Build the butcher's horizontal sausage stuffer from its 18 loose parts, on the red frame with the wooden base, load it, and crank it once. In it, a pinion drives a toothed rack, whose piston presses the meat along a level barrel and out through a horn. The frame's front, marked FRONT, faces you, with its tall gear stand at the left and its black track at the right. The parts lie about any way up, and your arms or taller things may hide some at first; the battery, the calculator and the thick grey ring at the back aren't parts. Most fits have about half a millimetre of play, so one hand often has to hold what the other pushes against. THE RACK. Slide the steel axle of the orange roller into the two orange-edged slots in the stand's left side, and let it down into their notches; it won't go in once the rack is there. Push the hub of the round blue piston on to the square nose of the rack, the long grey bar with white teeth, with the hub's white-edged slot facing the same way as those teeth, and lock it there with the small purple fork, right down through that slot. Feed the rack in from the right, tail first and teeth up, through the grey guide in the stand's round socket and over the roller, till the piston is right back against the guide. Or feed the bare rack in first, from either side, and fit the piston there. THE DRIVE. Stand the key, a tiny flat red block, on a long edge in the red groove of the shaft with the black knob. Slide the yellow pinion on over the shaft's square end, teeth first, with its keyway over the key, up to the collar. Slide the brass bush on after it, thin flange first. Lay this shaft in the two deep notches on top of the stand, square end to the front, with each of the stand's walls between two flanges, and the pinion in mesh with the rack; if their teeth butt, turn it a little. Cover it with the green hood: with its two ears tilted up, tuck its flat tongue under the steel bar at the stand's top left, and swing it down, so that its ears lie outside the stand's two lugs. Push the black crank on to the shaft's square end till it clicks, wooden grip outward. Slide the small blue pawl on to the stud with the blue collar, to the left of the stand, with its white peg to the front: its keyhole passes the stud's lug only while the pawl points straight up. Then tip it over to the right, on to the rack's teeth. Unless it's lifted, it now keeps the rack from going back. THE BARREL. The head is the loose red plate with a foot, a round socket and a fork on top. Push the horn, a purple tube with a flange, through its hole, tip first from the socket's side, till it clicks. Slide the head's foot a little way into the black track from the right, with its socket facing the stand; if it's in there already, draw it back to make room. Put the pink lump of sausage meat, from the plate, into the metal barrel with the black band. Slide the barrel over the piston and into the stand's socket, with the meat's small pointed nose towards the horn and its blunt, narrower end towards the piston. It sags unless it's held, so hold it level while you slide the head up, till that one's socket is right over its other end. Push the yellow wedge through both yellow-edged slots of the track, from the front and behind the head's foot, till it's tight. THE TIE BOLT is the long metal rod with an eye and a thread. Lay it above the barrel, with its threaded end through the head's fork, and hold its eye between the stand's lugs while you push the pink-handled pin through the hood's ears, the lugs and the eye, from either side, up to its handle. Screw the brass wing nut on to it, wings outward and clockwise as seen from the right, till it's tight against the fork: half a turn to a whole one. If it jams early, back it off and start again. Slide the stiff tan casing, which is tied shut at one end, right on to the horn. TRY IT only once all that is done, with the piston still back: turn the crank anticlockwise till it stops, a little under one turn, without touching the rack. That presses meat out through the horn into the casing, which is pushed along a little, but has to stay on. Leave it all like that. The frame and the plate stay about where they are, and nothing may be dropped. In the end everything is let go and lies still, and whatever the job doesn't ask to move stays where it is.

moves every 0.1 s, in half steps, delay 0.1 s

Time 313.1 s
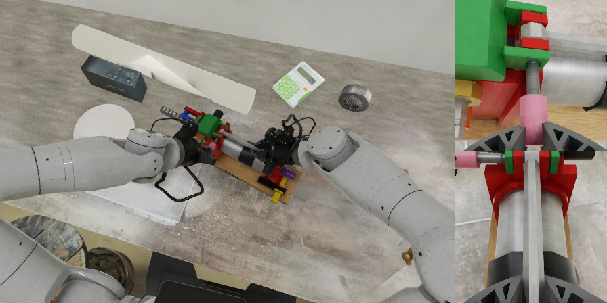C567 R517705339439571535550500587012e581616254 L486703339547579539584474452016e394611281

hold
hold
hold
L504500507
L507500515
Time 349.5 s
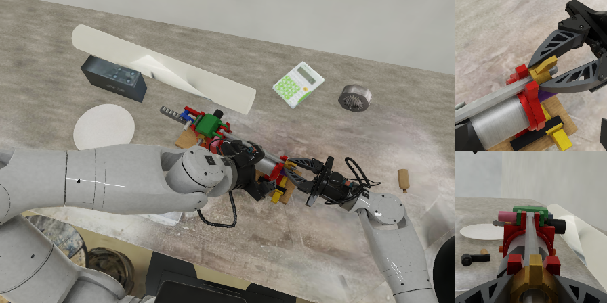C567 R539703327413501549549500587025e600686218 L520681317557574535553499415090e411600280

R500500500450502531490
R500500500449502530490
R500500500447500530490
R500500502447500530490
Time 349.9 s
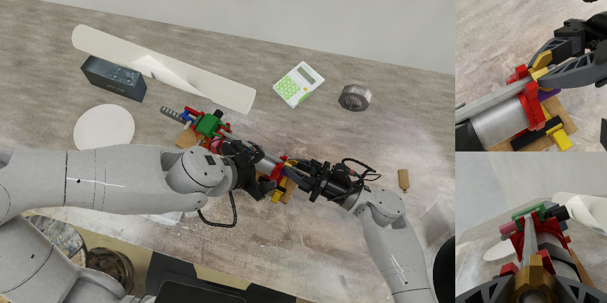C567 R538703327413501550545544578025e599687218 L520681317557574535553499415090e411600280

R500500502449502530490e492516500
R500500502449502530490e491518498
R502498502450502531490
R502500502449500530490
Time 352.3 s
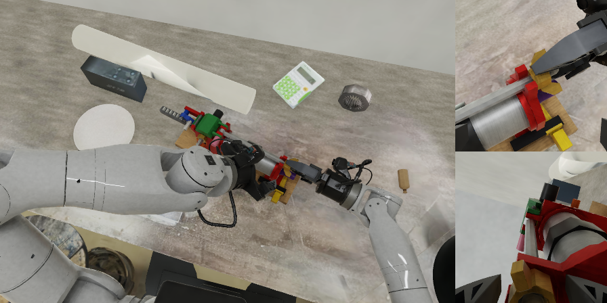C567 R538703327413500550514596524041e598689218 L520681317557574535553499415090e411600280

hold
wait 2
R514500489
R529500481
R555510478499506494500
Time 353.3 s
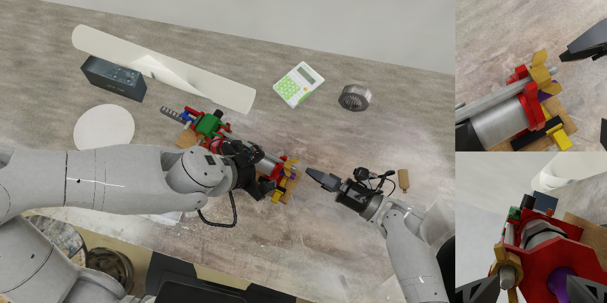C567 R556707322419508558527593525041e602679211 L520681317557574535553499415090e411600280

R618540487504526460500
R618536487501524459500
R620534486499524459500
R622530488499522457500
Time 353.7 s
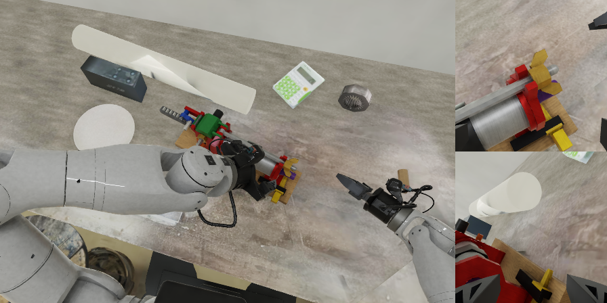C567 R577713321434525571553582521041e605665205 L520681317557574535553499415090e411600280

R622534486495522456500
R622530488492520455505
R622528488492518453505
R623526492488518447500e497446513
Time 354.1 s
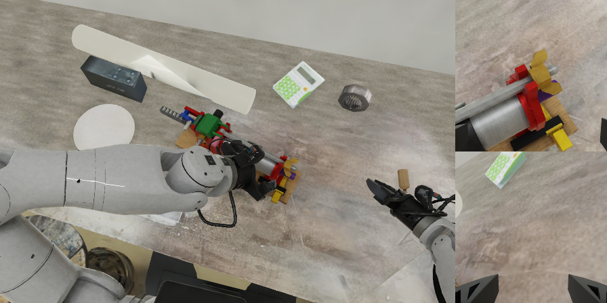C567 R602719319457543579578561509043e605652204 L520681317557574535553499415090e411600280

R621528492486518444500e498452517
R604528500480514439500
R591530505477512440500
R549522510482506457500
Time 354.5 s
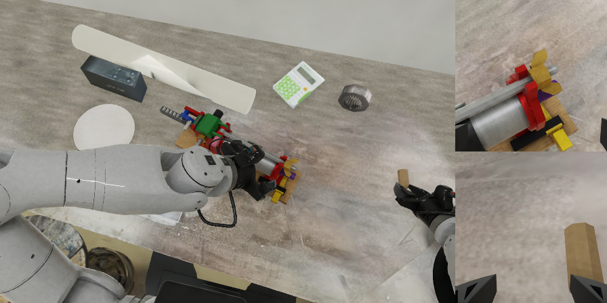C567 R630726318494566575598518492046e605645206 L520681317557574535553499415090e411600280

R521514510488504474500
R503510505493500487500
R497502505
hold
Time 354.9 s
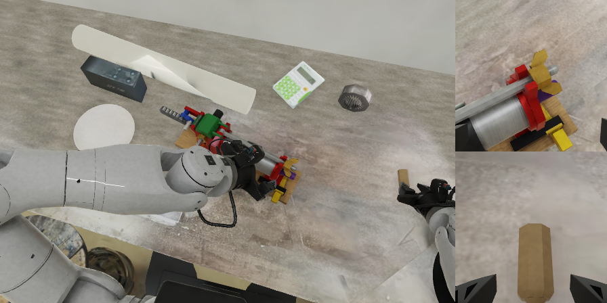C567 R635729319508571570599500489046e605648207 L520681317557574535553499415090e411600280

hold
hold
R502512510
R504522520
R510536535500504502500
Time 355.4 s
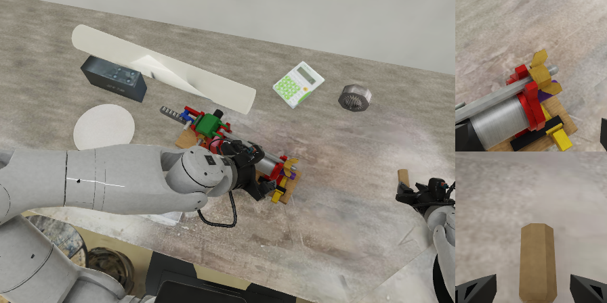C567 R635731320508571570599499490046e606649210 L520681317557574535553499415090e411600280

R510544547
R509542539
R506534527
R503516516500500500460
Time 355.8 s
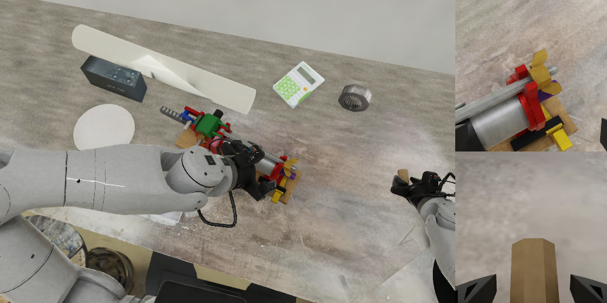C567 R637738328508571570599500488046e605645224 L520681317557574535553499415090e411600280

R499504506500500500460
R500500502500500500468
R500498502500500500474
R500498502500500500474
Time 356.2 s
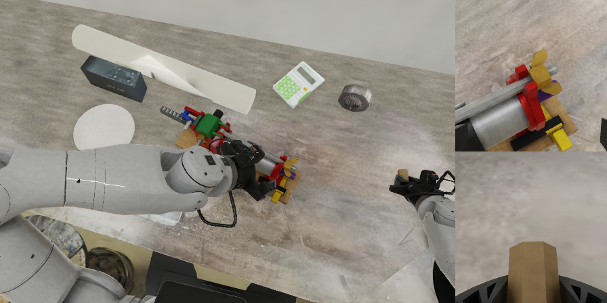C567 R637740329508571570599500488027e605645227 L520681317557574535553499415090e411600280

R500498502500500500474
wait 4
R500482500 L504510507507508503500
R500466500 L510518516513516505500
R475458499502490500490 L513538520523524509500
R452462494500480500490 L515550521531532512500
R412470491501466504490 L508562508534536513500
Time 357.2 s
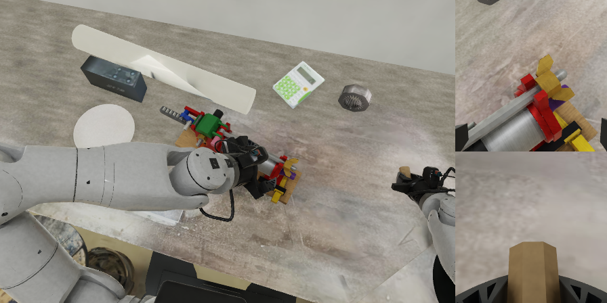C567 R634733329505572570600500493027e605644223 L522685321559571538540515410090e414601283

R387478488501456504490 L502566502536536513500
R378482484500452502490e504516460 L496568491537534510500
R378478484500452500490e503518467 L493568487539532508500
R377472488502452502490 L493568479545532509500
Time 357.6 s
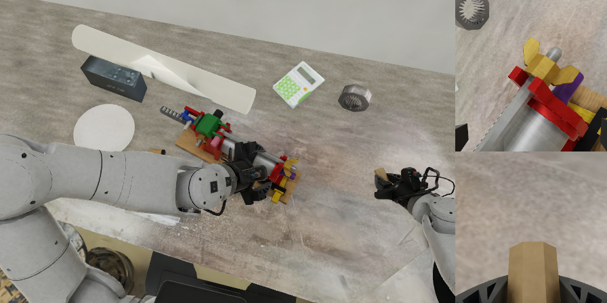C567 R611729326482572567597500525027e605644216 L524696322565564542515543411090e421603288

R377472490502452502490 L493566477549532508500
R379476488502452500490 L498562472548528506500e566536541
R378476486502452498490 L503556475548524504500e574550547
R376476486502452500490e496486521 L512546473546522504500
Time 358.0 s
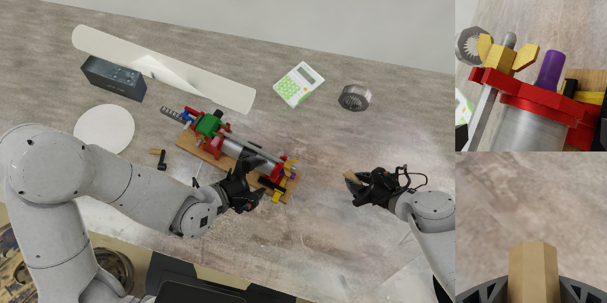C567 R586724323460571558582500557027e605642216 L524705320573547549497575433090e433607294

R376478486502452500490e496486529 L517540476548518504500
R381482487502456502490 L521526483537512500500
R387482488500460500490 L517524486523508501500e542548522
R417490487498470500490 L509510494513504501500e511528514
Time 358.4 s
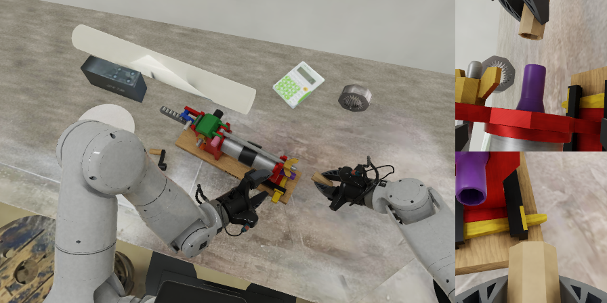C567 R562719321444571543560500580027e604638222 L527710317578532554490591460090e448617300

R443494492500480500490 L501508496
R474500495500492500490
R489500498
hold
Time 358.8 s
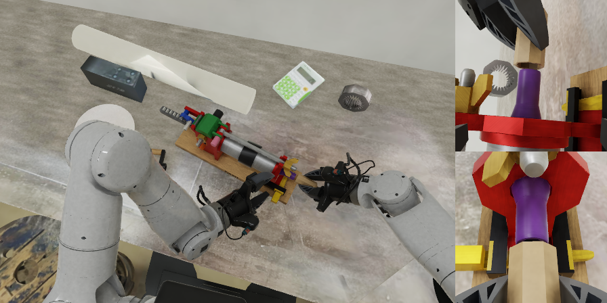C567 R553718319439571535550500586027e602635227 L528712316578531554489592463090e449620301

hold
R496500501
R496502501500502500490
R496502501
hold
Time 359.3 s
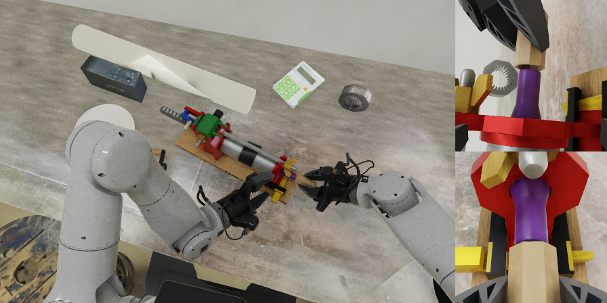C567 R552718319439571536551500586027e602635227 L528712316578531554489592463090e449620301

R493502504
R485502507
R489500505
R496500501
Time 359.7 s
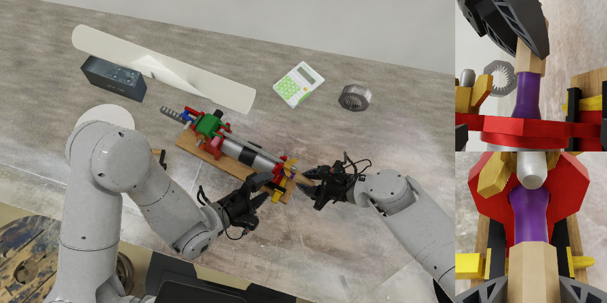C567 R551718320439571536551500586027e602635229 L528712316578531554489592463090e449620301

hold
hold
R495500503
R489500506
R485500507
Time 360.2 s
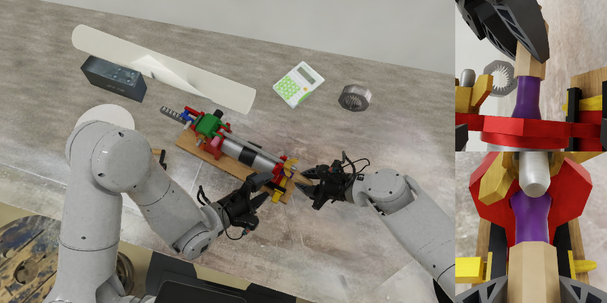C567 R550718321439571536551500586027e602634230 L528712316578531554489592463090e449620301

R483502508
R483502508
R483500508
R483500508
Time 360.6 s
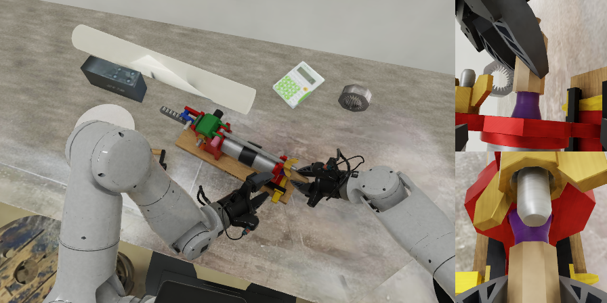C567 R547718323439571536551500586027e601633232 L528712316578531554489592463090e449620301

R485500507
R491500504
hold
hold
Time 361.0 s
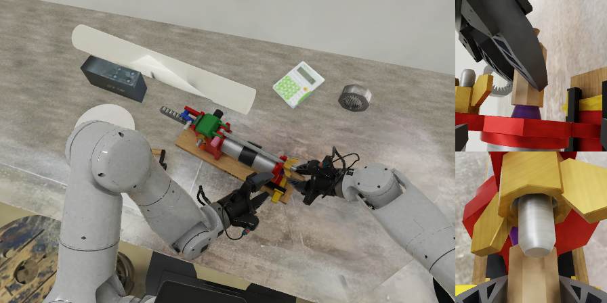C567 R545718324439571536551500586027e600633234 L528712316578531554489592463090e449620301

hold
R500500500500500498516 L494510489489502496500
R500500500500500498516 L485520477480502494500
R509488494500500500514 L459542460461502492500
R520474487 L443554445446504487500
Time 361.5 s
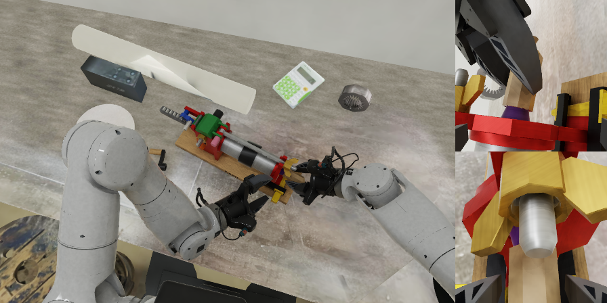C567 R545718323440572535551500586040e600632233 L526714312581533549493588454090e445621302

R528456486502498498500 L418556450442502488500e402526519
R526442488503494493500 L405554457441502490500e386522511
R508414498507484484500 L391546471443498492500
R490396508509474476500 L387538480448498495500
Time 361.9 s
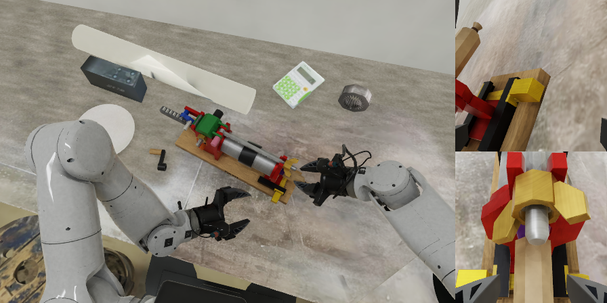C567 R549708321441574534548498588041e600630228 L511724301586542530497562422090e428625305

R465390518514464468500 L386528492454498498500
R454396522515458464500e457436536 L384520505459496499500e405480459
R427422522514452462500e446440555 L394512511466496501500e417480457
R406442527516448462500 L403504515471494500500
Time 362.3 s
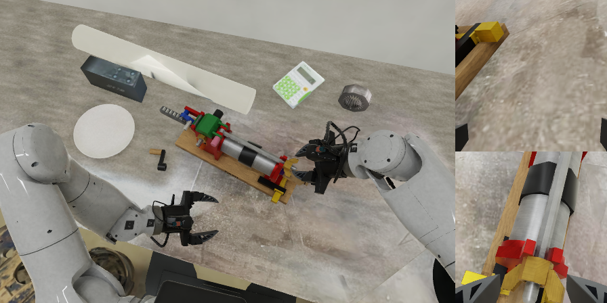C567 R541688324451583526520482596041e593618233 L488730297587548513497531405090e411622299

R392478522515444464500 L412502517478496501500
R389500524514448468500 L418504516480496502500e460484468
R390522520511452473496 L421502515480498504500e455486465
R390532520509454477500e427496579 L427492520482496502500
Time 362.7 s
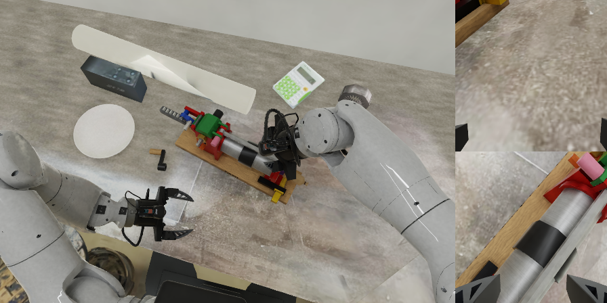C567 R520684329464591519478472594041e578608247 L471731299586550505499512401090e403619294

R394544519510456479500e429508577 L423492523484496503500
R391546518510456481500 L420496519485496505500e476486475
R395552517508458482500 L415494523483496508500e459488464
R398556518509460484500 L415482533485492505500
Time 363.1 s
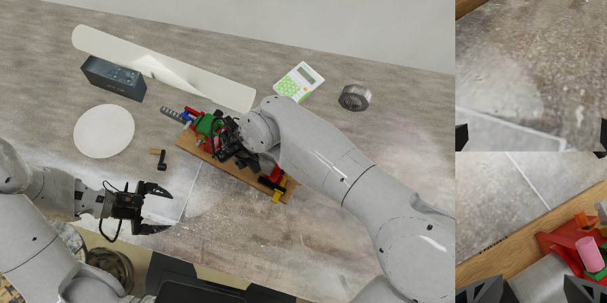C567 R498693333472595516446471579038e562608262 L455731302585553500501498400090e400617290

R399558518509462484500 L408480537485492507500
R399558518509462484500 L399480536484492510500e452492451
R399560518509460486500e413546550 L397474543484490512500e435494434
R401562517511460485500e416554545 L404458556490486508500
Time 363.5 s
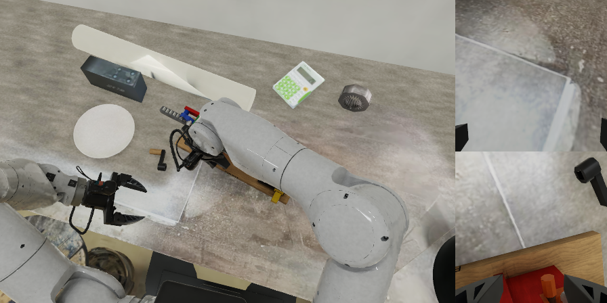C567 R480703336479596515426474562038e545612272 L438728306581558496505485401090e395615285

R401564515509462486500 L404454558492486512500
R399564514509460486500 L406454555491484516500e485488467
R409558516511462485500 L413444560494482518500e492480465
R416554516511464485500 L422434566498478517500
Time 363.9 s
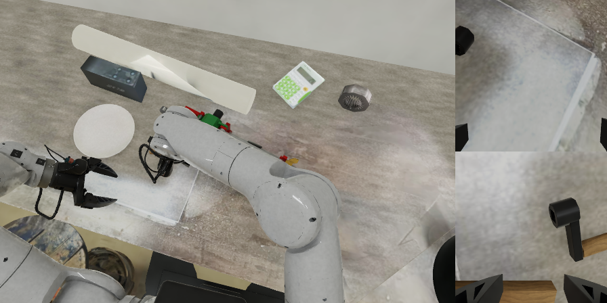C567 R458717340484597518407479532038e525625280 L416719318575566499520476405090e389612276

R438538516510472490500e447566512 L437424569500474520500
R457526511507480492500e474556512 L452416570505472523500
R479512505502492500500 L478406568509470525500
R492504502 L498402566513466524500e555430443
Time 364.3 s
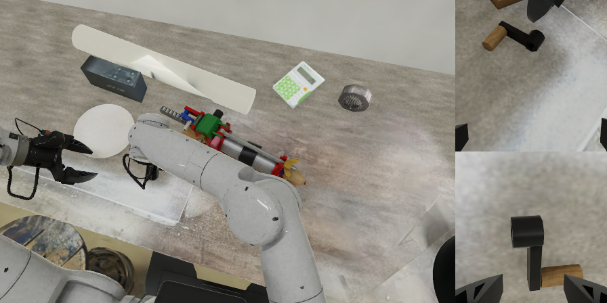C567 R447724342488597521402485514038e514636282 L405707330565575510538479410090e393605272

L524406554517468521500e559432432
Re512516508 L543408546520470516500
Re514520509 L541432528513480512500
L530454516510488508500
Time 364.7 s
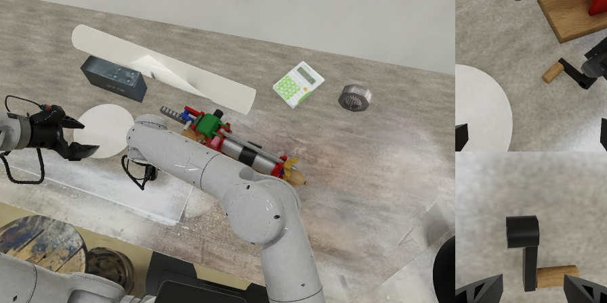C567 R446724343488597522402485513038e514638283 L408688343546582534563496423090e406592260

L516478509505494503500
R504500501 L506490501
R504500501
hold
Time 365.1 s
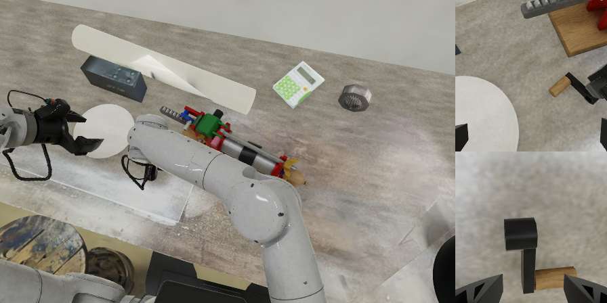C567 R446725342487597521402484513038e515639283 L411684344543582538566500425090e411589257

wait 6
R499514504
R498530509
R494554511
R491568514498500500500e483570506
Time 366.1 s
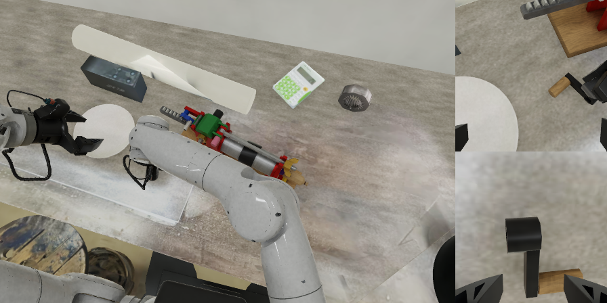C567 R446728344488597522402484513038e514642283 L411683344543582538566500425090e411589257

R492562510e486568503
R488546503
R492522502498500502462
R496508501498500500462
